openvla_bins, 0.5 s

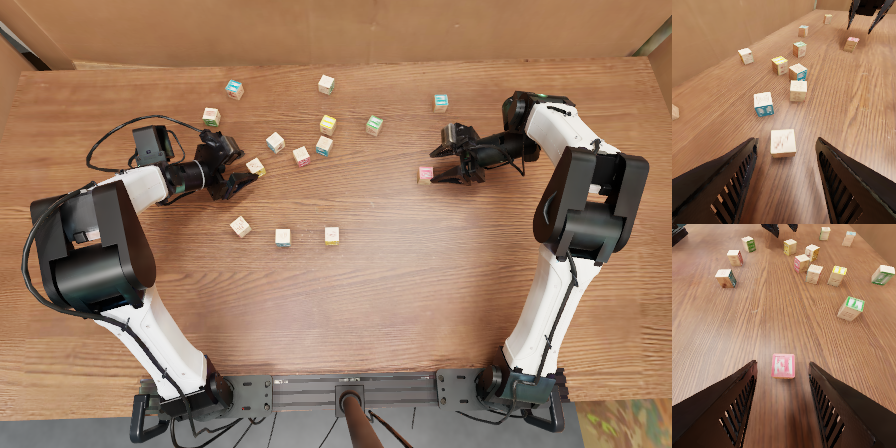R 214 -122 815, -80 19 58, 2 -94 33, 55. L -194 -125 819, 74 -27 62, 52 81 -27, 56. Camera 790, 0 -32 -95

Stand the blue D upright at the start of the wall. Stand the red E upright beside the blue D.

128 128 127 128 128 128 152 128 128 128 128 128 128 150
